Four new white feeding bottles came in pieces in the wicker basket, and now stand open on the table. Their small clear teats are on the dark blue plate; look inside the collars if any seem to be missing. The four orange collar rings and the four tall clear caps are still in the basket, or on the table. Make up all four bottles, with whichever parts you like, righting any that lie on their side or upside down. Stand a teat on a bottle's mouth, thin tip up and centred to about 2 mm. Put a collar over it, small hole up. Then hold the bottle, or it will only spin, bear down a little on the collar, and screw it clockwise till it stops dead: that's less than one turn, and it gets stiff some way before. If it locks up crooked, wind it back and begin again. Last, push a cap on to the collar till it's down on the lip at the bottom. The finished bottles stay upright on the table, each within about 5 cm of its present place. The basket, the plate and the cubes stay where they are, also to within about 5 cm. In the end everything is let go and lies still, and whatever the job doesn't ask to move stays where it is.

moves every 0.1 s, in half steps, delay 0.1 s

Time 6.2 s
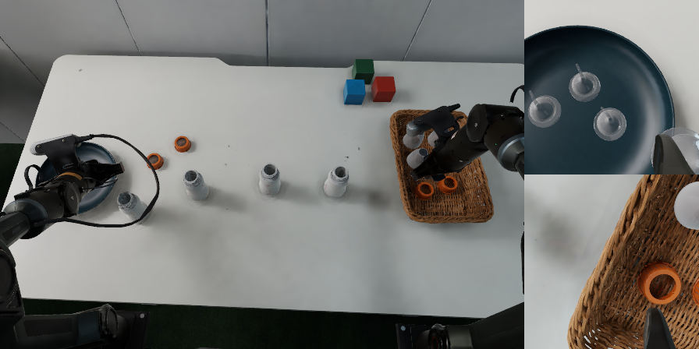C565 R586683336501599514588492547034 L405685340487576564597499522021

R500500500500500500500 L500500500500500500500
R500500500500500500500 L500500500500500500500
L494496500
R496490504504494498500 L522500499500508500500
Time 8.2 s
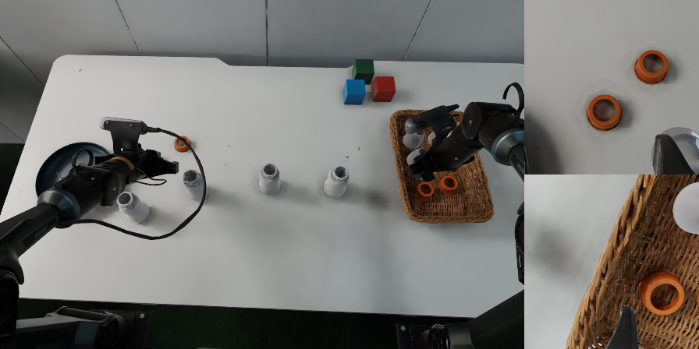C565 R588690337501600508594496533066 L439680344512578562598499482021

R522556476484536503500 L655486484492550503500
R513536483490522503500 L655486474492548505500
R507522487492512501500 L654486466494548504500
R505516488494506500500 L654488462494546504500
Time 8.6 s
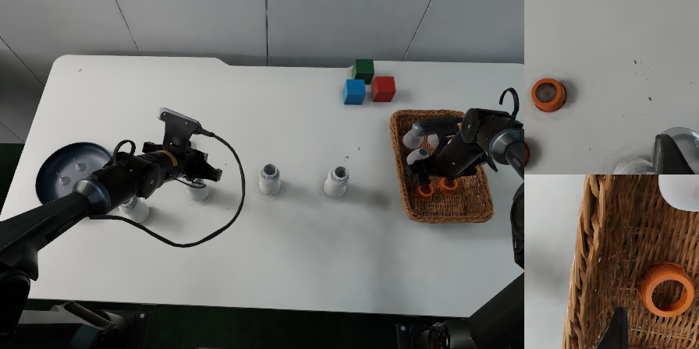C565 R591697335500600502599499515070 L466677341528580554589499455021

R503512488 L652488464494544506500
R503512490 L654494470496542506500
R503512490 L655498474496540506500
R503510490 L655508480498536504500
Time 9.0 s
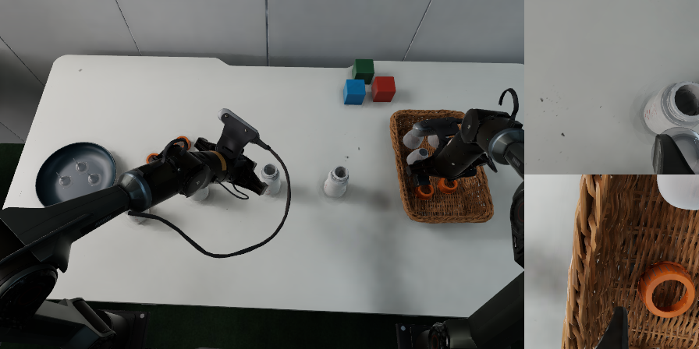C565 R592698335500600501599500514070 L496675335540581542573500431021

R501506492 L655516486498534504500
R502504496 L646524488498528504500
L636530491498524504500
L604530491498518502500
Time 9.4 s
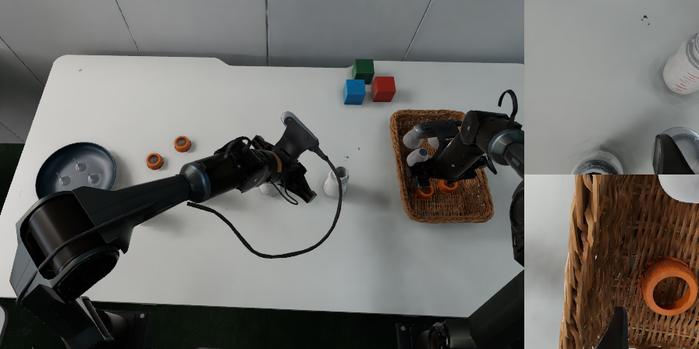C565 R592699334500600500599500513070 L518678333545582535561501421021

L576526491500514502500
L540518495500508502500
L518508499
L506502502
